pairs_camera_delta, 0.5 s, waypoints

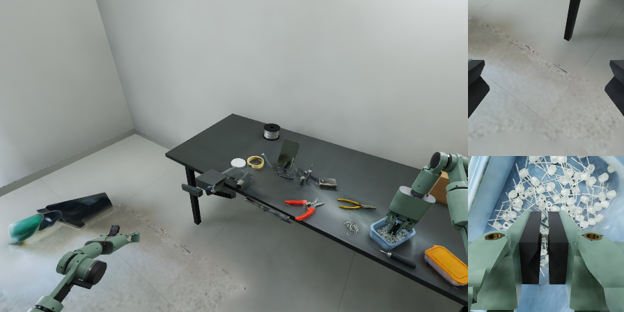R 612 285 856, 0 82 58, 83 33 -46, 5. L -444 325 927, 1 12 99, 100 0 -1, 75. Base. Camera 767, 0 -82 -58

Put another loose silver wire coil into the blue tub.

R: position x=-1 y=+0 z=+0 rotation rx=-0.1 ry=-0.6 rz=-0.4 grip=+28 | L: position x=+0 y=+0 z=+0 | base forward=+0 left=+0 turn_left=+0.0
